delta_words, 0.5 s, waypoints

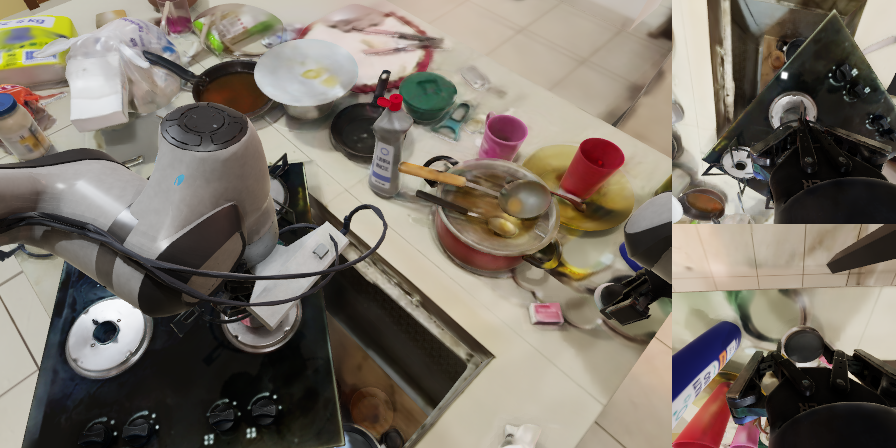R 484 693 298, -9 99 10, -74 0 -68, 70. L -112 589 257, -1 100 -1, -59 -1 -81, 4. Camera 748, 0 84 55, 100 0 0

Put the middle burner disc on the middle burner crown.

R right 0 close 13 L right 35 down 4 near 21 tipright 1 close 4
